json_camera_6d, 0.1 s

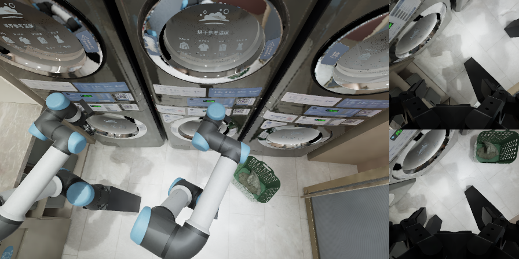R 81 33 1146, -2 37 93, 72 65 -25, 85. L -556 -10 1158, -1 36 93, 69 68 -26, 85. Camera 2198, 0 -37 -93
{"right": {"position": [0.081, 0.033, 1.146], "rotation": [0.694, -0.664, 0.278, 0.719, 0.650, -0.246], "gripper": 0.085}, "left": {"position": [-0.556, -0.010, 1.158], "rotation": [0.726, -0.639, 0.254, 0.688, 0.678, -0.260], "gripper": 0.085}}

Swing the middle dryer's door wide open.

{"right": {"position": [0.094, 0.026, 1.157], "rotation": [0.701, -0.657, 0.276, 0.713, 0.656, -0.248], "gripper": 0.085}, "left": {"position": [-0.556, -0.010, 1.158], "rotation": [0.726, -0.639, 0.254, 0.688, 0.678, -0.260], "gripper": 0.085}}
